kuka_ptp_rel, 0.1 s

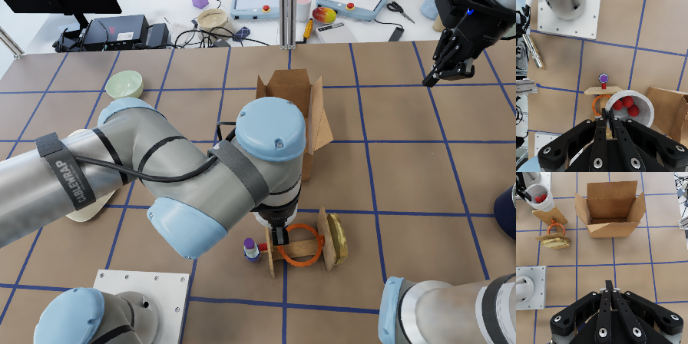R joints 75 -94 98 -91 -75 -104, 486 -301 312, 1 26 -97, 100 -3 0, 0. L joints -133 -78 -120 -72 91 -141, 196 16 218, 0 1 -100, 99 15 0, 8. Camera 1 -2 775, 49 10 -87, 6 -100 -8

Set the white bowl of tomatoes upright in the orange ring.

R: GRIP(0.0)
L: PTP_REL {A1 -0.64, A2 -0.43, A3 0.29, A4 0.14, A5 0.00, A6 -0.64}
L: GRIP(0.0)
